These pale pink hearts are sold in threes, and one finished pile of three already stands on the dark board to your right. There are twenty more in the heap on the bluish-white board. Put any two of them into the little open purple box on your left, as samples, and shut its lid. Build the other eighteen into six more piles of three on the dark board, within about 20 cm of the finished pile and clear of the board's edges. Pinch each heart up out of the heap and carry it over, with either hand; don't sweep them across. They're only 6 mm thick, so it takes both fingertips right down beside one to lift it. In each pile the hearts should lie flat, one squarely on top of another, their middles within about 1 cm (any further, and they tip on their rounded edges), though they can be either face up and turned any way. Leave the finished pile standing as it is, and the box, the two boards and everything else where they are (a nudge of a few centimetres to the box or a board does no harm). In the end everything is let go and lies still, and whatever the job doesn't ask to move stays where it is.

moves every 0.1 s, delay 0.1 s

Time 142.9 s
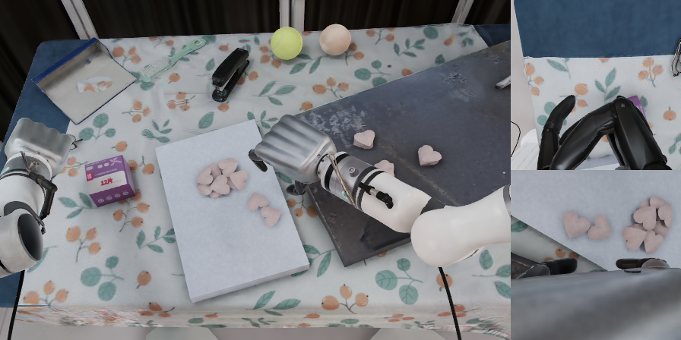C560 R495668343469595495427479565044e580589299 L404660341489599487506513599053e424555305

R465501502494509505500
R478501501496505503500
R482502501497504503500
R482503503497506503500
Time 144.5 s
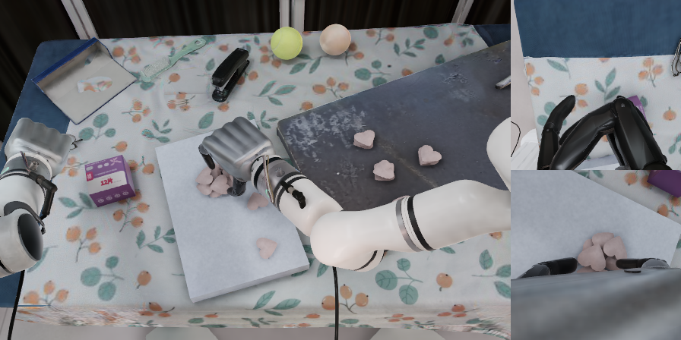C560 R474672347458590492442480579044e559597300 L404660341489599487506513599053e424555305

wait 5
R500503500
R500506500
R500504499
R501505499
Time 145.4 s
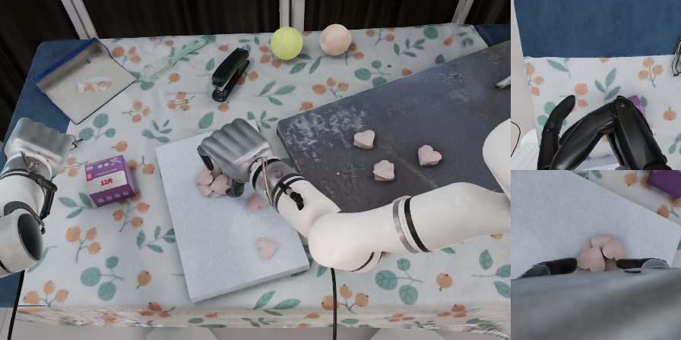C560 R473673346457590491442480579044e558598300 L404660341489599487506513599053e424555305

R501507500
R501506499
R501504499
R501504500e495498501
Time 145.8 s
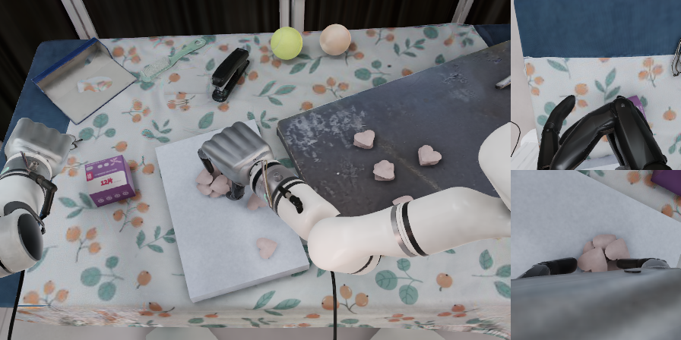C560 R473675346457590491442480579044e558599299 L404660341489599487506513599053e424555305

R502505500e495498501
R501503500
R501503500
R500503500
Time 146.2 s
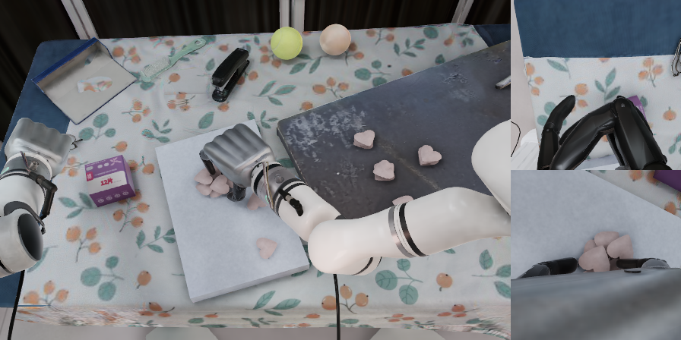C560 R473676346457590491442480579044e557599299 L404660341489599487506513599053e424555305

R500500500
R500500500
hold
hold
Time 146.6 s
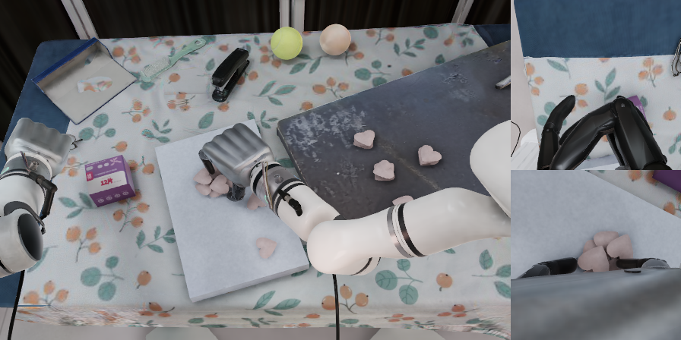C560 R473676347457590492442480579044e556599299 L404660341489599487506513599053e424555305

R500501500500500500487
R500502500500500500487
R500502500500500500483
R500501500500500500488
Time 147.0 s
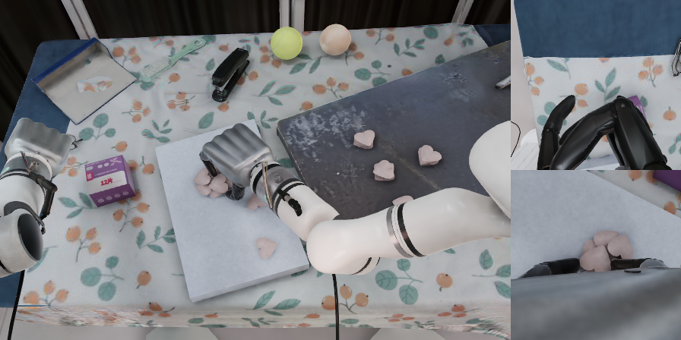C560 R473677347457590492442480579034e556599299 L404660341489599487506513599053e424555305

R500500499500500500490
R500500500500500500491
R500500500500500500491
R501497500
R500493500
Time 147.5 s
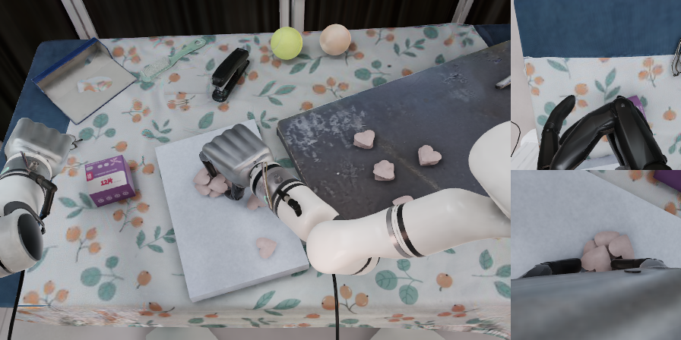C560 R473677346457590491442480579032e556599299 L404660341489599487506513599053e424555305

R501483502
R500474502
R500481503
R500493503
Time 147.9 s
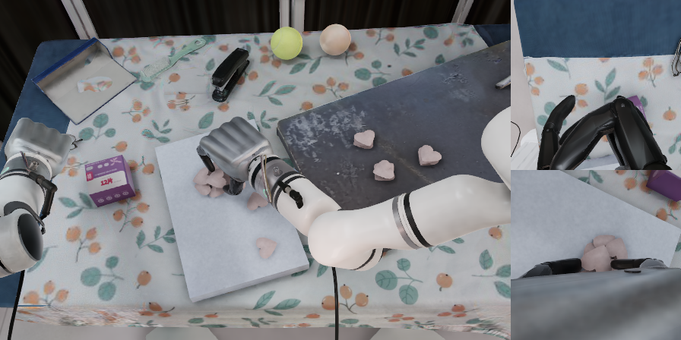C560 R473670346457590491442480579032e558595301 L404660341489599487506513599053e424555305

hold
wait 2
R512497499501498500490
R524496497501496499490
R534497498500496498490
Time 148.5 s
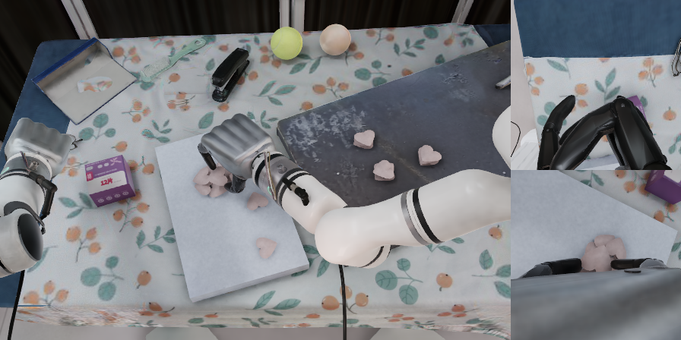C560 R475669345457590491440480577032e561593302 L404660341489599487506513599053e424555305

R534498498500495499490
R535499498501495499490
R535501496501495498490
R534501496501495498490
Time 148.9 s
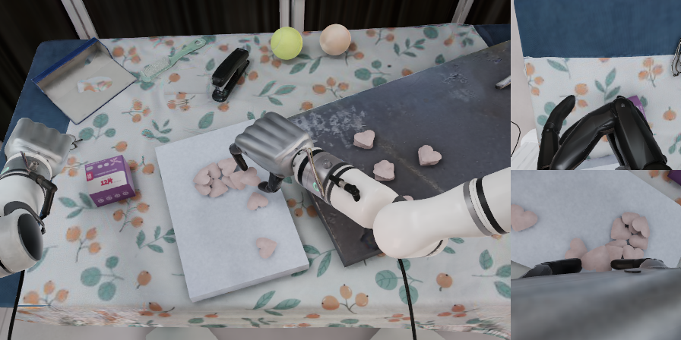C560 R489668344459591488434480573032e575589301 L404660341489599487506513599053e424555305

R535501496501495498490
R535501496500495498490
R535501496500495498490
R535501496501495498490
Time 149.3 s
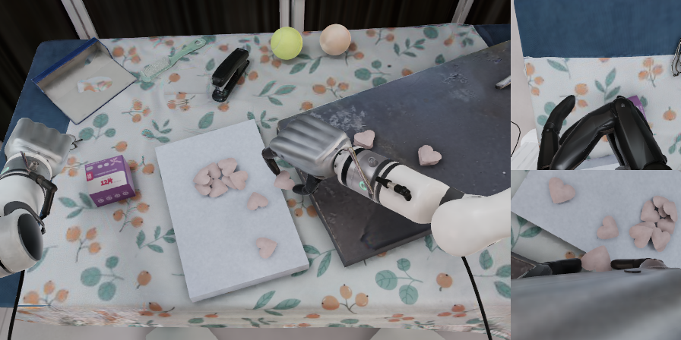C560 R502668342462591485429481568032e588585297 L404660341489599487506513599053e424555305

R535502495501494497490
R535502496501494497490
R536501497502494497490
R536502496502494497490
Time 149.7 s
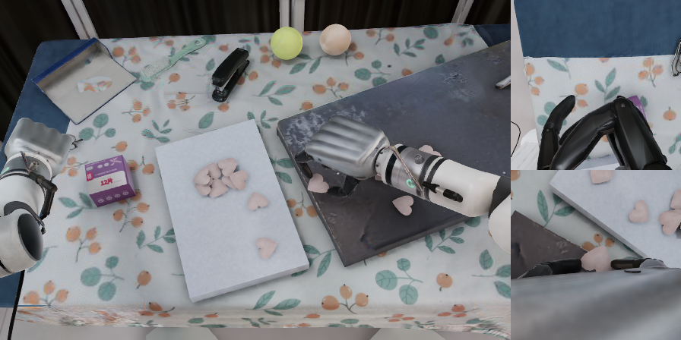C560 R516668340464592482424483562032e597581292 L404660341489599487506513599053e424555305

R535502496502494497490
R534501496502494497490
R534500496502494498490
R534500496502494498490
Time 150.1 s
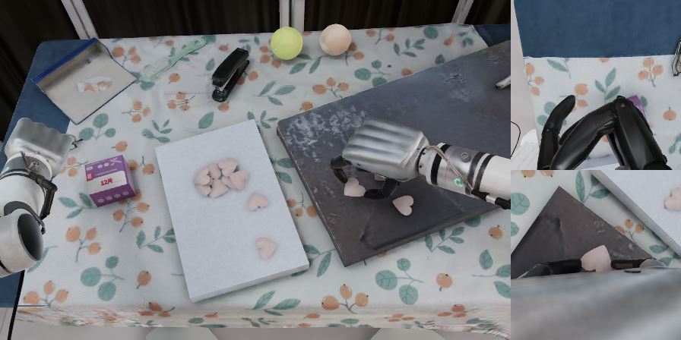C560 R530668338468593480419484556032e602576289 L404660341489599487506513599053e424555305

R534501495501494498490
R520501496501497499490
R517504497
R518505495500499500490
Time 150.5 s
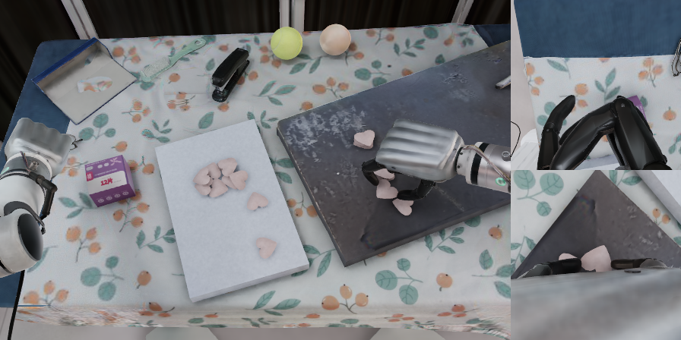C560 R541668336471594480415485551032e603574288 L404660341489599487506513599053e424555305

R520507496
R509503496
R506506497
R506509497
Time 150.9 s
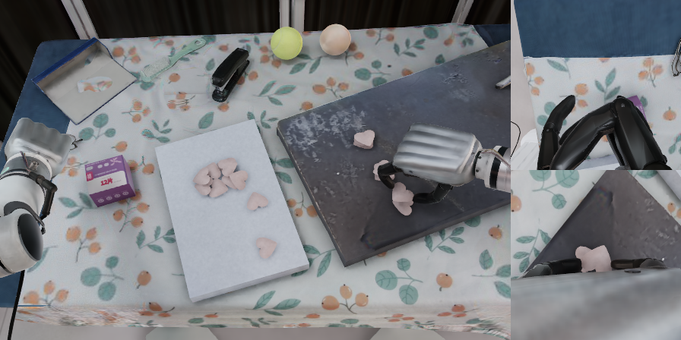C560 R547670336472594480415485551032e604575287 L404660341489599487506513599053e424555305

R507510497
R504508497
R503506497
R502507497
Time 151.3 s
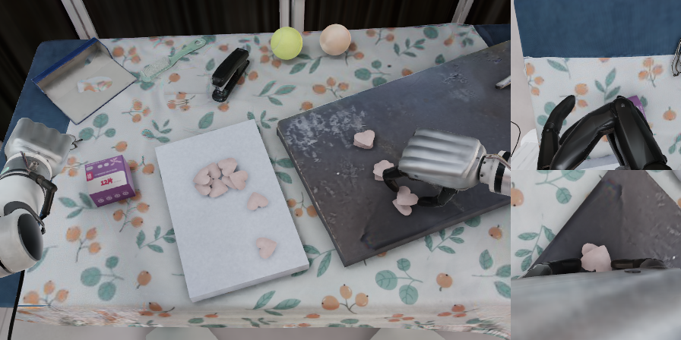C560 R549673335472594480415485551032e604578287 L404660341489599487506513599053e424555305

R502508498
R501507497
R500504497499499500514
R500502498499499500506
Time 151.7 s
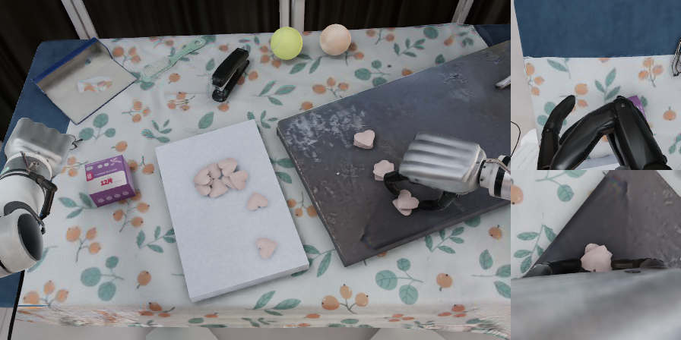C560 R550675335472594480415485551032e604580287 L404660341489599487506513599053e424555305

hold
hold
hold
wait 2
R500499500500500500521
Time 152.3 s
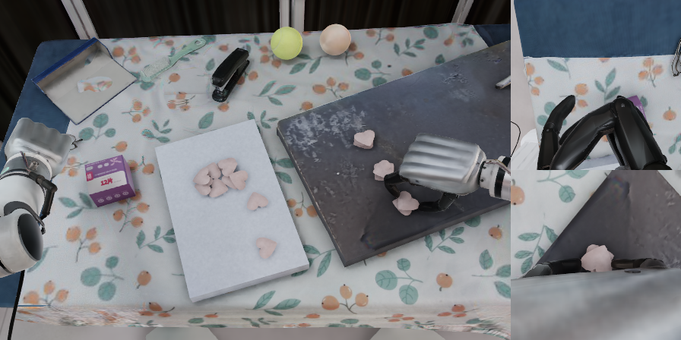C560 R550675335472594479415486550033e604581287 L404660341489599487506513599053e424555305

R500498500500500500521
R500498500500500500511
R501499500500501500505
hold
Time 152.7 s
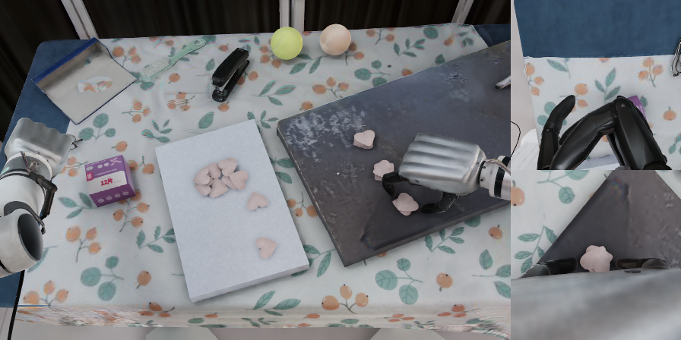C560 R549675334472594479415486550044e604580287 L404660341489599487506513599053e424555305

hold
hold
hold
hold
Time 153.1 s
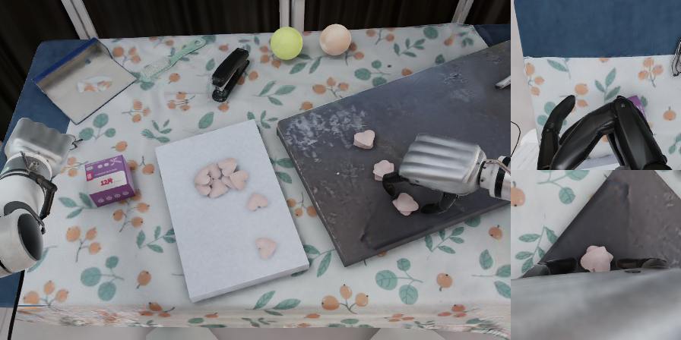C560 R550675334472594479415486551045e604579287 L404660341489599487506513599053e424555305

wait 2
R499491500501499500500
R499482500
R490478503502498498500
R481479503503498496500
R472486503503497496500
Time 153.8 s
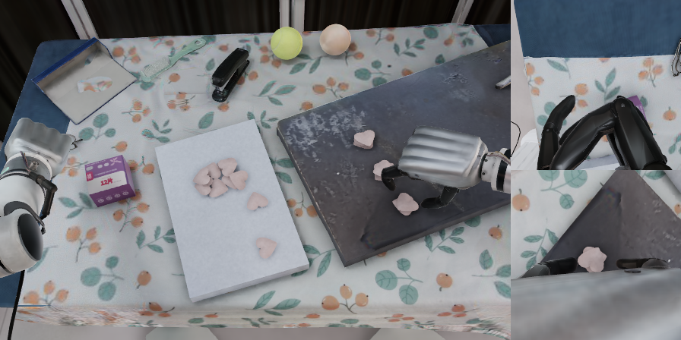C560 R547668334474595480414486549045e604574287 L404660341489599487506513599053e424555305

R470495503503498496500
R467500502502498497500
R467502501501497497500
R466502501502497497496
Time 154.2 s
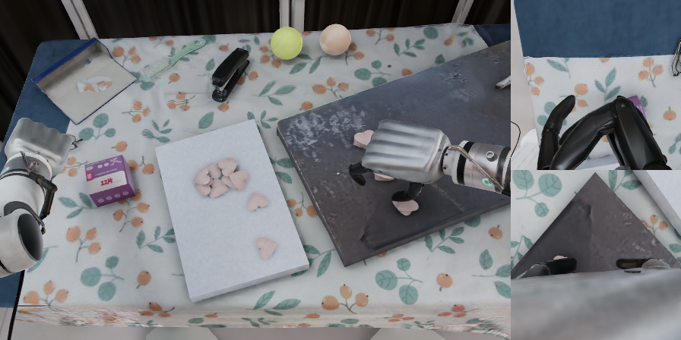C560 R535666336480597484411490545045e601570290 L404660341489599487506513599053e424555305

R465501500502497497500
R466502500502498497500
R466502500502498498500e491512506
R465502499501498498500
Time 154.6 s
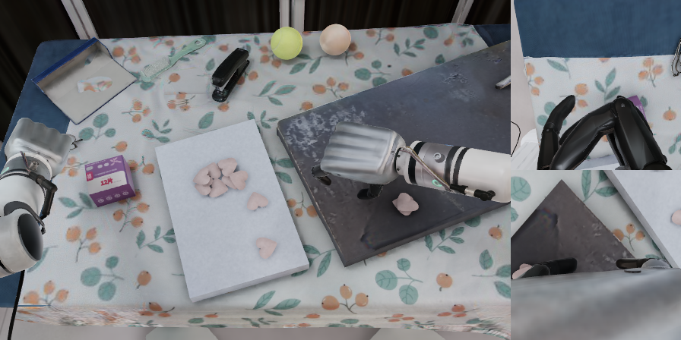C560 R522667337486598488409492541045e597572293 L404660341489599487506513599053e424555305

R465502499501497497500
R465502498501498498500
R465502499502498498500
R465503498500498498500
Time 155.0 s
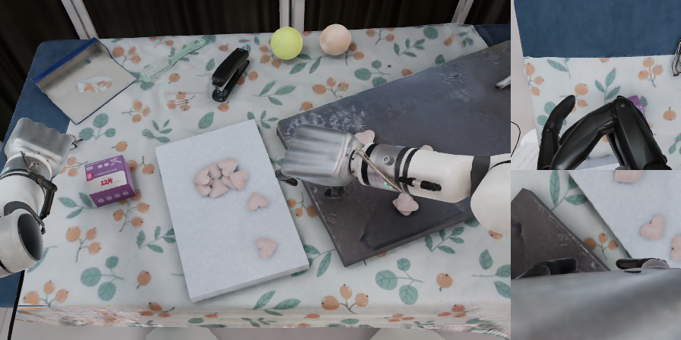C560 R508668338492599492407495537045e590576297 L404660341489599487506513599053e424555305

R467502500501497497500
R480502500
R483503499501499499500
R484505500502499498500
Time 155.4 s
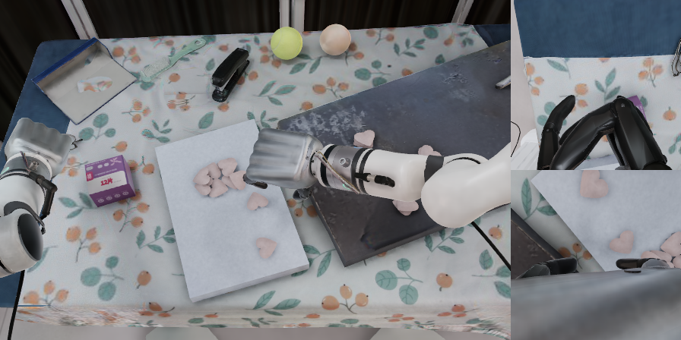C560 R498669338495600494406498535045e579576302 L404660341489599487506513599053e424555305

R482504499
R486504500501499499500
R490505500
R492506499
